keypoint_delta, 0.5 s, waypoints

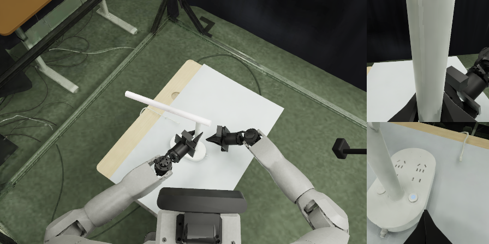R 127 1308 527, -87 46 14, 16 -1 99, 0. L 72 1149 495, 68 14 72, 73 1 -68, 21. Camera 1374, 1 90 43, 100 -1 0

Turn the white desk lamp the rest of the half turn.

R478503493503502508505502508 L525506492454494543481495508
